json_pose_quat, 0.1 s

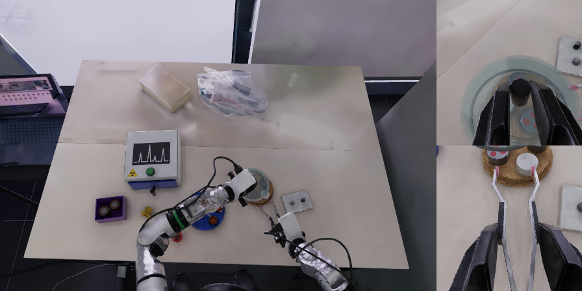R 257 -173 62, 68 31 -67, 43 -90 1, 32. L 376 -96 104, 49 -73 -47, -84 -55 -2, 17. Camera 78 15 985, 43 0 -90, 2 -100 0
{"right": {"position": [0.257, -0.173, 0.062], "rotation": [0.084, -0.889, -0.204, -0.400], "gripper": 0.032}, "left": {"position": [0.376, -0.096, 0.104], "rotation": [0.237, 0.751, -0.412, 0.458], "gripper": 0.017}}

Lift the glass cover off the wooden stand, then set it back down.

{"right": {"position": [0.277, -0.187, 0.065], "rotation": [0.082, -0.912, -0.210, -0.343], "gripper": 0.027}, "left": {"position": [0.359, -0.071, 0.125], "rotation": [0.251, 0.748, -0.398, 0.468], "gripper": 0.000}}
